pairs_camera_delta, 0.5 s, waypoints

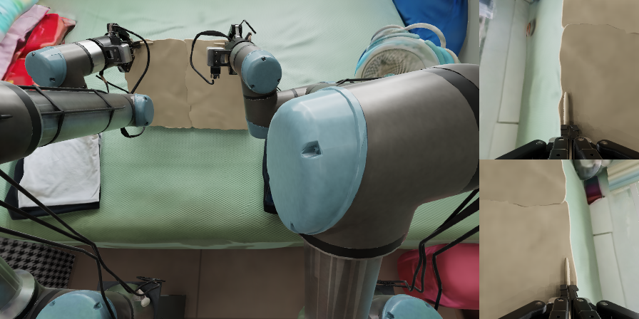R -30 -331 775, -24 -53 81, 8 -85 -53, 5. L -313 -344 798, 28 -51 81, 5 85 52, 5. Camera 802, -3 -44 -90

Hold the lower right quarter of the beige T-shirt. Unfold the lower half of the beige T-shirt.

R: position x=-4 y=+28 z=-32 rotation rx=+8.7 ry=+0.7 rz=-1.0 grip=-5 | L: position x=-5 y=+27 z=-33 rotation rx=+9.1 ry=+0.6 rz=-0.5 grip=-5
